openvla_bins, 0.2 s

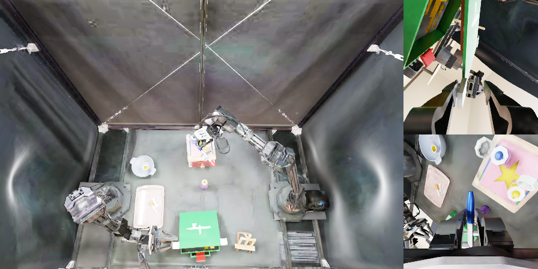R -6 59 1086, -34 71 62, 75 -20 63, 12. L -119 471 999, 99 15 -2, 12 -86 -50, 31. Camera 1248, 2 -43 -90

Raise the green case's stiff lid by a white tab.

128 128 128 128 128 128 0 128 113 122 103 121 118 121
